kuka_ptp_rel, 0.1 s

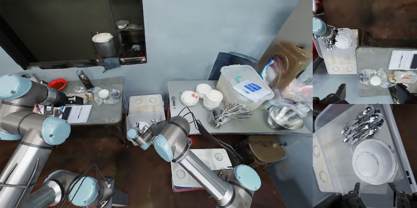R joints 138 -25 82 -169 -113 -33, 506 202 -162, 52 0 -85, -83 24 -51, 51. L joints 72 -127 112 -104 -82 -16, 371 457 435, 49 -1 -87, 0 100 -2, 88. Camera -97 50 971, 62 -3 -78, -7 -100 -1

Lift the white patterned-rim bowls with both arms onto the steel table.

R: PTP_REL {A1 1.36, A2 1.39, A3 -0.51, A4 -1.18, A5 -0.60, A6 -2.06}
R: GRIP(50.6)
L: GRIP(87.6)
